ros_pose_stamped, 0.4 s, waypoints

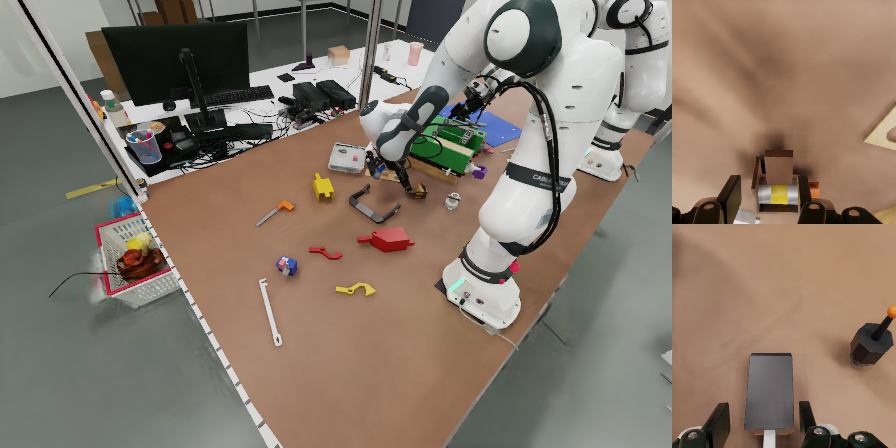R 576 -210 43, 42 48 -77, 76 -66 1, 53. L 382 369 59, -33 -43 -84, 82 -58 -2, 43. Camera -50 1170 752, 47 -48 -74, -66 -75 7
right_pose: {position: {x: 0.5758, y: -0.2097, z: 0.0428}, orientation: {x: -0.856, y: -0.391, z: -0.308, w: 0.138}}
right_gripper: {position: 0.0527}
left_pose: {position: {x: 0.3819, y: 0.3688, z: 0.0588}, orientation: {x: 0.851, y: 0.443, z: -0.255, w: 0.121}}
left_gripper: {position: 0.0433}

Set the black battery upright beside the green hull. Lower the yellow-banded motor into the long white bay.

right_pose: {position: {x: 0.5899, y: -0.1974, z: 0.0216}, orientation: {x: -0.856, y: -0.390, z: -0.310, w: 0.139}}
right_gripper: {position: 0.0531}
left_pose: {position: {x: 0.3801, y: 0.3575, z: 0.0292}, orientation: {x: 0.856, y: 0.438, z: -0.246, w: 0.125}}
left_gripper: {position: 0.0435}
